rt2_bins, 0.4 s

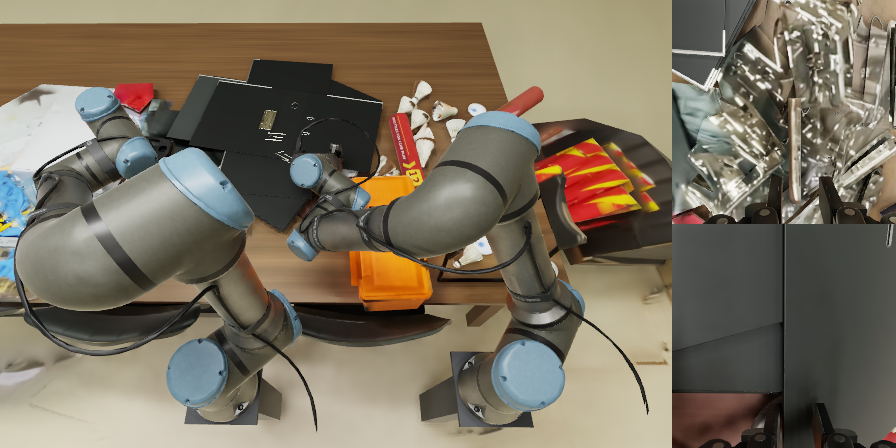R 618 46 38, 64 -23 -74, 73 -13 67, 25. L 457 514 137, 0 0 -100, -100 1 0, 27. Camera -108 41 993, 48 1 -88, 1 -100 -1

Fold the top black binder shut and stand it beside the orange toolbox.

0 128 128 130 128 128 128 254 134 123 131 128 123 128 174
